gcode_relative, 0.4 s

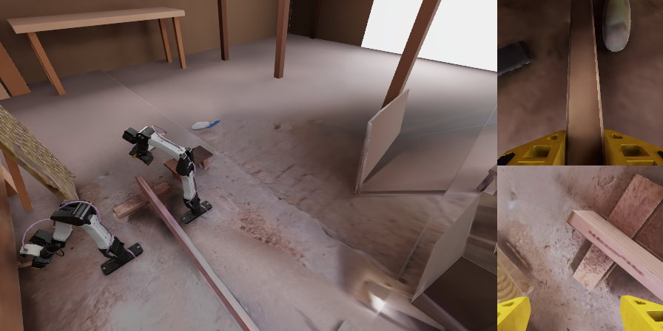R 282 -90 343, 50 10 -86, -74 -46 -48, 63. L 241 553 50, 34 70 -63, 89 -45 -2, 24. Camera -929 185 1176, 57 -53 -63, -68 -73 0

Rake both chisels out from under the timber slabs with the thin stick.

T1 G91 G1 X0.0 Y0.0 Z0.0 A0.0 B0.0 C0.0 S64.4
T2 G91 G1 X11.1 Y11.2 Z-27.8 A-1.3 B0.6 C1.1 S0.0
